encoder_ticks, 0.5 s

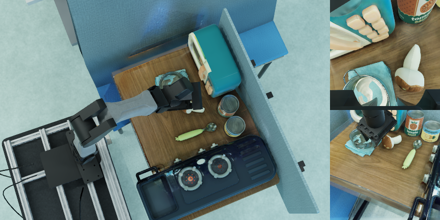R joints 7 101 60 -21 -2 27, 367 68 30, 46 9 -88, -28 -93 -24, 38. Camera 186 -296 1822, 8 18 -98, 92 -38 0
2123,3192,2727,1808,2025,2351,38

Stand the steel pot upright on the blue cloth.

2118,3038,2753,1630,2026,2346,36
